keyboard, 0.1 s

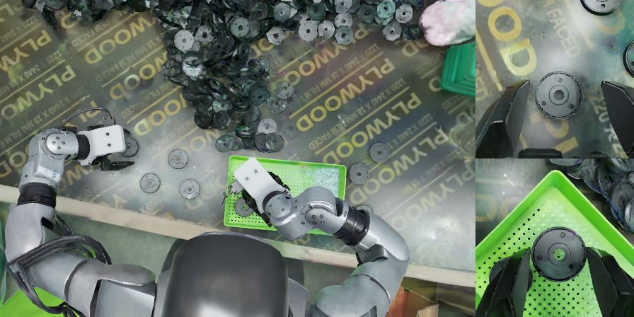R 48 819 34, -29 87 39, 77 -2 63, 43. L -219 853 108, 61 79 8, 15 -2 -99, 59. Camera 878, 2 99 10, 100 -2 0

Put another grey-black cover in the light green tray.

R> a1 x15 L> a1 w1
